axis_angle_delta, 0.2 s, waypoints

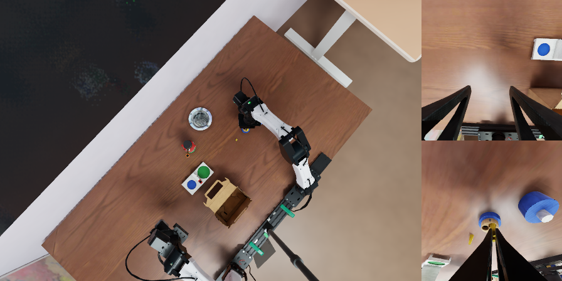R 393 -305 41, -14 12 -98, -73 -68 2, 7. L 328 284 183, 25 1 -97, -1 -100 -1, 61. Camera 358 -5 1345, 10 -9 -99, -75 -66 -1

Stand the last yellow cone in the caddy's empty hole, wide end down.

right position: -1.0 0.5 2.7; rotation: -0.15 -0.42 0.90 11.1; gripper: 0.3
left position: 0.0 0.0 0.0; gripper: 6.1
